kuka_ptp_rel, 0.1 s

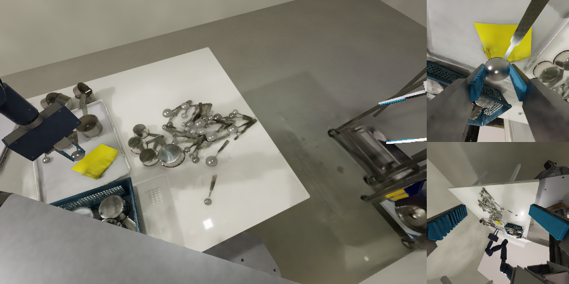R joints 158 -69 68 73 78 -107 -79, 551 -320 296, 9 66 -74, -87 -32 -38, 92. L joints -85 -52 81 -132 -58 121 -97, 320 535 120, -5 -15 -99, 93 -36 1, 34. Torso joints 551. Base. Head 15 60. Camera 152 21 709, 48 14 -87, 27 -96 -1

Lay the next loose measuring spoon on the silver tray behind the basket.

L: PTP_REL {A1 5.02, A2 -0.77, A3 -6.88, A4 -0.02, A5 -0.27, A6 -0.19, A7 4.58}
L: GRIP(14.5)
